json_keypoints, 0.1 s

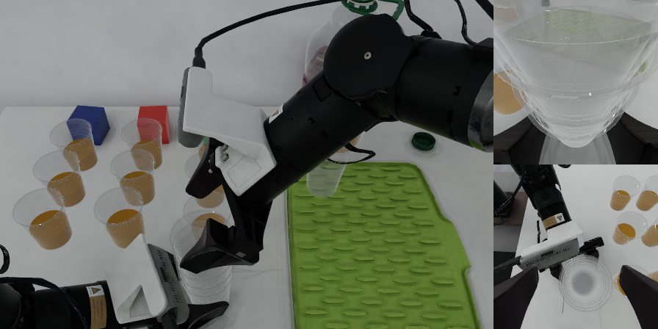R 274 66 180, -6 65 -76, 100 5 -3, 86. L 280 70 30, 40 -80 -44, -89 -45 0, 52. Camera 27 19 511, 70 0 -71, 0 -100 0
{"right": {"points": [281.3, -12.1, 270.6, 221.7, 63.3, 181.3, 327.2, 68.7, 178.1]}, "left": {"points": [232.0, 166.4, 82.9, 248.1, 54.1, 29.6, 312.8, 86.8, 29.6]}}

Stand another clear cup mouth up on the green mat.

{"right": {"points": [284.3, -12.7, 255.3, 228.8, 61.7, 162.8, 334.0, 66.0, 163.1]}, "left": {"points": [231.8, 166.4, 82.9, 249.1, 54.7, 29.6, 311.4, 86.1, 29.7]}}
